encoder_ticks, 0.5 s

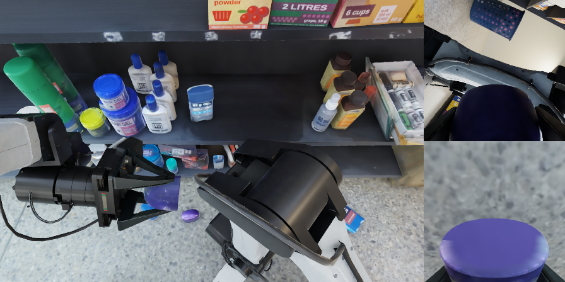R joints 48 137 31 19 8 -96, 164 -83 -183, 14 -5 -99, 59 81 4, 53. L joints 3 91 47 -81 81 10, 195 74 185, -3 -99 -12, 42 -13 90, 57. Camera 54 4 554, 53 0 -85, 0 -100 0
2594,3607,2406,2264,2136,955,53,2087,3081,2584,1127,2972,2163,57

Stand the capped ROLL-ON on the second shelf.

2611,3298,2283,2142,2184,1072,12,2044,2983,2528,1382,2983,1864,16
